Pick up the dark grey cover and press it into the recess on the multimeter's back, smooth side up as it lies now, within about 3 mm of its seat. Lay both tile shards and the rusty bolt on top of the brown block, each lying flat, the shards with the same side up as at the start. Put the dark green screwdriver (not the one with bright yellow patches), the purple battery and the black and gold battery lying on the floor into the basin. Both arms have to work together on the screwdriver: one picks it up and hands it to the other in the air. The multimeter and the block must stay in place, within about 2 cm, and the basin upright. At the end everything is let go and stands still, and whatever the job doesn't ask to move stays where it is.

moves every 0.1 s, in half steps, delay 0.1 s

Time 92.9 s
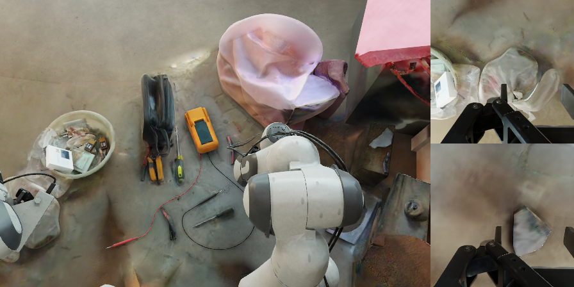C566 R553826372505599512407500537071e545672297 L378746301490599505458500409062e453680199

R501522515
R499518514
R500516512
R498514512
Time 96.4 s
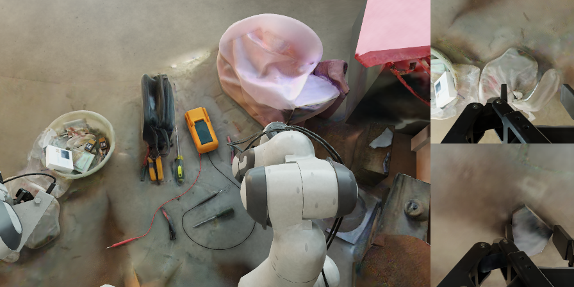C566 R553829374504599512407500536046e544674301 L378746301490599505458500409062e453680199

R500500500500500500486
R500500500500500500486
R500500500500500500486
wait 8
R500472498
R501444494
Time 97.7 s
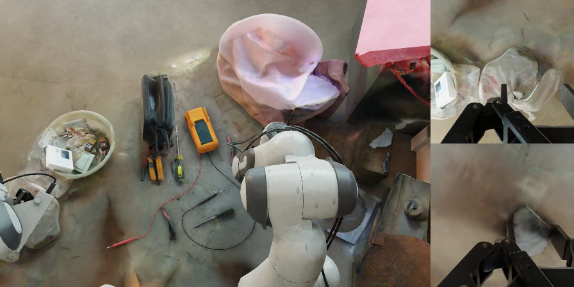C566 R553829374504599512406500535046e545673299 L378746301490599505458500409062e453680199

R536422481498508498490
R569410469498518498490
R589424462498526500490
R595444462498528500490
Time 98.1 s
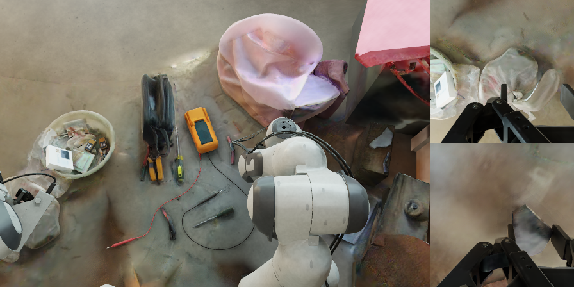C566 R561818372506599512408501539046e549669291 L378746301490599505458500409062e453680199

R591462463498526500490
R566478474498520500490
R567478479496520497490
R572474484496520497490
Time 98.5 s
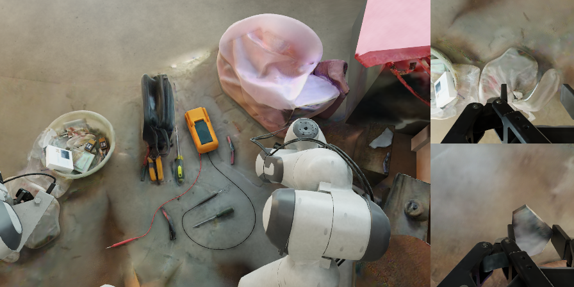C566 R573813368506599511413500548046e554667283 L378746301490599505458500409062e453680199

R586468486497524495490
R573470492497520495490
R576462497497520495490
R579458501495520495490
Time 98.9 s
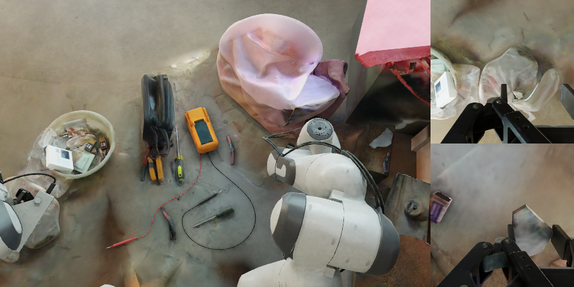C566 R583810365508599509417501556046e557666279 L378746301490599505458500409062e453680199

R591452504495522495490
R577460505495518495490
R593446506495522493490
R609434505493524493490
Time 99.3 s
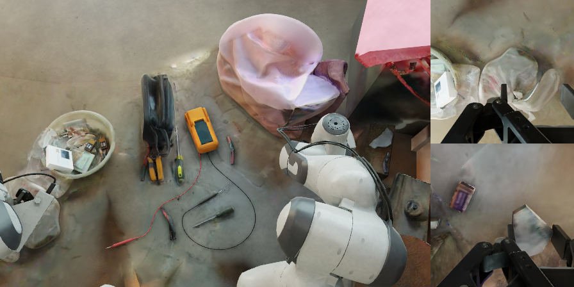C566 R593804365509599507422503562046e559666275 L378746301490599505458500409062e453680199

R619432507493526493490
R619434507495528493490
R611440505495526493490
R581460504495520493490
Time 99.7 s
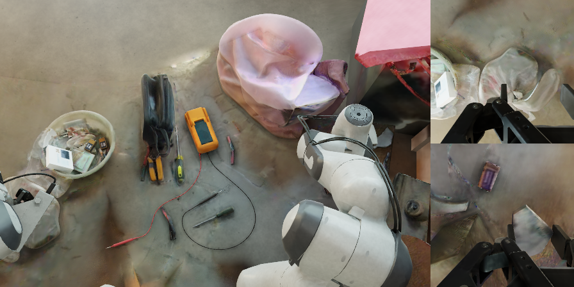C566 R608795365511599505430504571046e560665273 L378746301490599505458500409062e453680199

R581468504497522495490
R585472502499524496490
R600472501500530498490
R583480504498526498490
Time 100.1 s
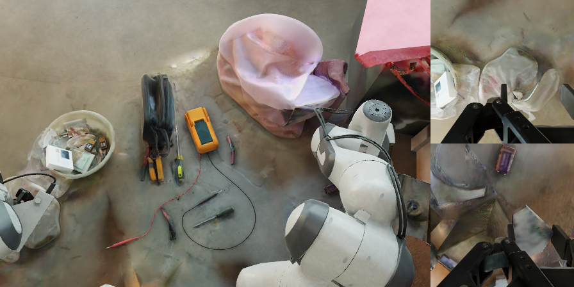C566 R619790364512599505437504577046e561666272 L378746301490599505458500409062e453680199

R583490504500526500490
R578502505502526502490
R578506505502526502490
R570508506500520500490
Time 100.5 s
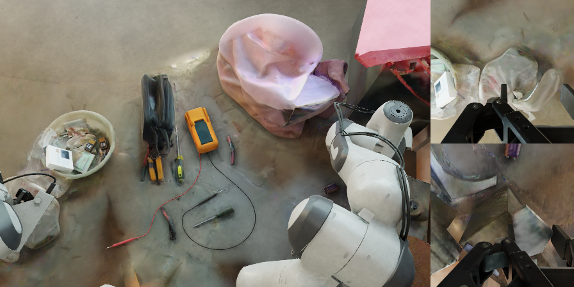C566 R628789363510599506447500585046e562666274 L378746301490599505458500409062e453680199

R559516510498514498490
R546522513498510498490
R542526514498508498490
R536522515499506496490
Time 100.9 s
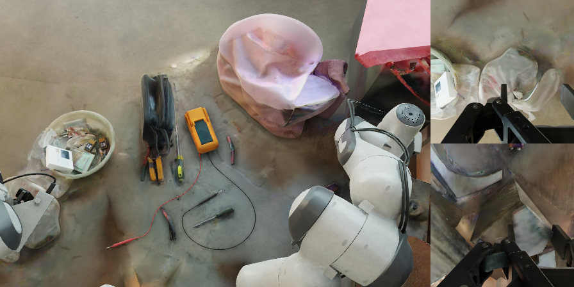C566 R632791362509599506452499588046e563667278 L378746301490599505458500409062e453680199

R534522515
R529520516
R528520516
R526522513
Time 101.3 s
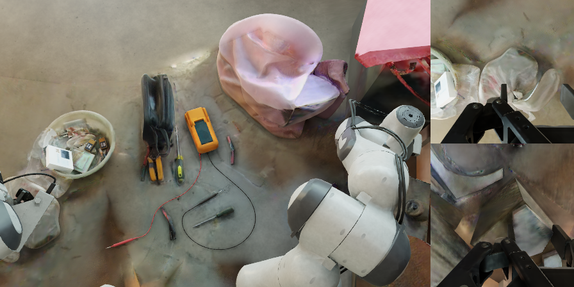C566 R634794362509599506453499588046e563667282 L378746301490599505458500409062e453680199

R526522513
R524518513
R524512513
R522506514
